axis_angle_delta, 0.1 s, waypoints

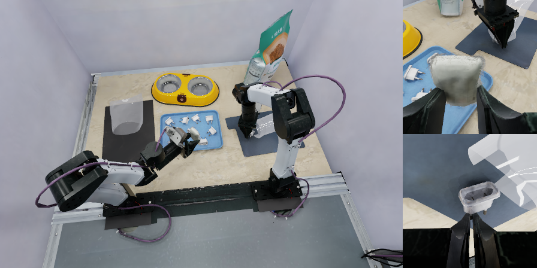R 263 -232 28, -11 -17 -98, -48 -85 20, 4. L 213 15 141, 61 -79 -2, -79 -61 0, 34. Camera -190 12 889, 49 -3 -87, -10 -99 -2

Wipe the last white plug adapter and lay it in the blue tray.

right position: 0.0 -0.1 0.0; rotation: 0.12 -0.94 -0.32 0.3; gripper: 1.2
left position: -0.1 0.0 0.0; rotation: -0.18 -0.15 0.97 0.4; gripper: 0.0
